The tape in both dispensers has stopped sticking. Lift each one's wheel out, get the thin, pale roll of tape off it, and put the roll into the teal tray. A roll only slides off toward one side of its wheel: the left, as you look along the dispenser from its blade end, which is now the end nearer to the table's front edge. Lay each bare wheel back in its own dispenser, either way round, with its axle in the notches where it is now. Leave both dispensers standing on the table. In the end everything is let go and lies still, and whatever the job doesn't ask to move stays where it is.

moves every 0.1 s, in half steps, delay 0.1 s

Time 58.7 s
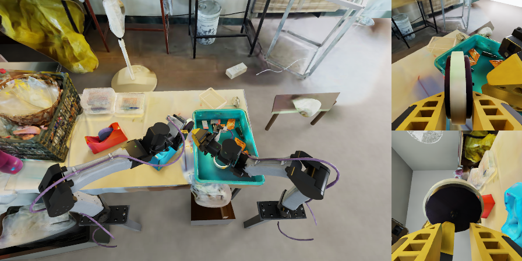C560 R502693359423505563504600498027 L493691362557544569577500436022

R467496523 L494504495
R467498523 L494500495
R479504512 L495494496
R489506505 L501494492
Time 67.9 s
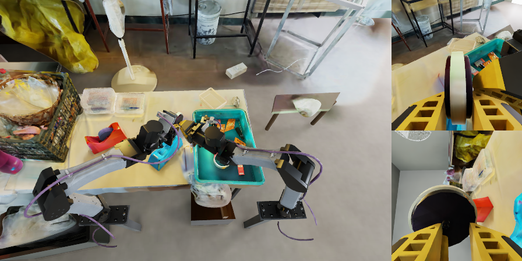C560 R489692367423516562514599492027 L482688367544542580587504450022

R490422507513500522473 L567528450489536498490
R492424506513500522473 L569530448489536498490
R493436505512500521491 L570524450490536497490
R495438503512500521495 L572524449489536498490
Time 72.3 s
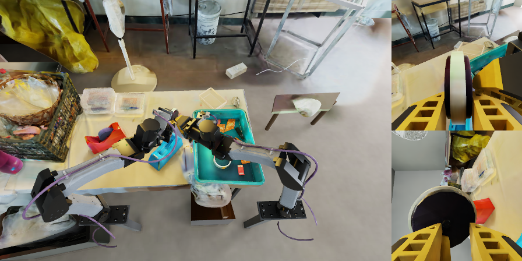C560 R485688370424519562516598490018 L478685370539539584590505456022

R490420507517500527490 L594540428483550500490
R492422506516500526495 L595542427483550500490
R492422506516500526495 L595542427483550500490
R492422506516500526495 L594542428483550500490
R492422506516500526495 L594542428483550500490
R492422506516500526495 L594542428483550500490
R492422506516500526495 L595542427483550500490
R492422506516500526495 L595542427483550500490
R492422506516500526495 L594542428483550500490
R492422506516500526495 L594542428483550500490
R492422506516500526495 L595542427483550500490
R492422506516500526495 L594542428483550500490
R492422506516500526523 L594542428483550500490
R492422506516500526523 L594542428483550500490
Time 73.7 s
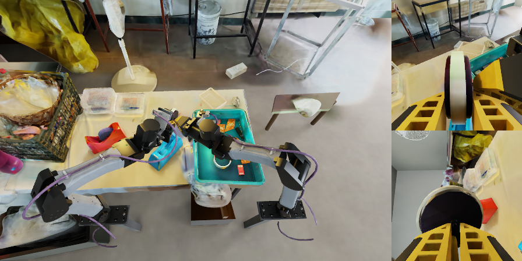C560 R485687371424518562516598491008 L478686370538539584590505457022

R492420506517500527517 L595542427483550500490
R492418506517500527500 L587544433484546502490
R492418506517500527500 L587544433484546502490
R492418506517500527500 L587544433484546502490
R492418506517500527500 L587544433484546502490
R492418506517500527500 L587544433484546502490
R492418506517500527500 L587544433484546502490
R492418506517500527500 L587544433484546502490
R492418506517500527500 L587544433484546502490
R492418506517500527500 L587544433484546502490
R492418506517500527500 L587544433484546502490
R492418506517500527500 L587544433484546502490
R500430497517500527500 L587544433484546502490
R509442489517500527500 L587544433484546502490
R519456482517500527500 L587544433484546502490
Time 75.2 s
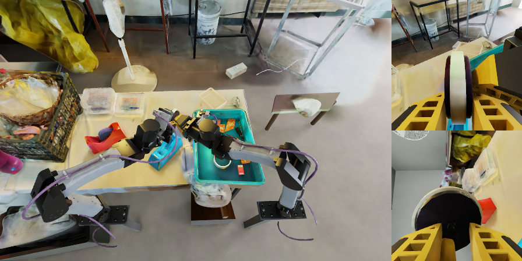C560 R485688371424518562516598491027 L479685370540538583589504455022

R527468473517500527500 L587544433484546502490
R534478468513500522500 L584542435484544502490
R536484467511502519500 L577536443487540502490
R538494468510502517500 L570534450488536501490
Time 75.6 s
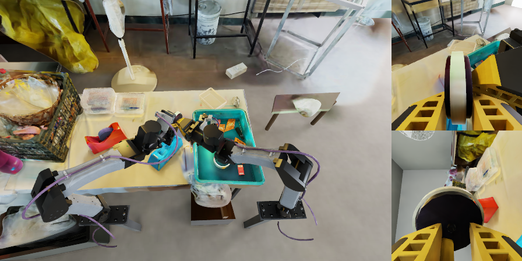C560 R488689368423512562511599494027 L482687367545541579586503449022

R541502468508504514500 L560530457490530503490
R540510469505504511500 L553528464492526503490
R541516471504504509500 L545524473494520502490
R533510481503506508500 L539518482497516502490
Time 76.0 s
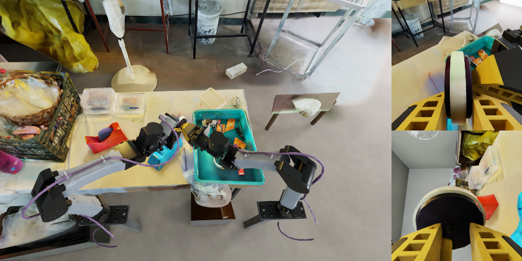C560 R492692363421506561506600497027 L487689362553544573581500441022

R526504489502506503500 L532516490498512501490
R521500495501506502500 L527514496501508502490
R519498496501506502500 L525510497501506502490
R518498494501506502500 L525510497501506502490
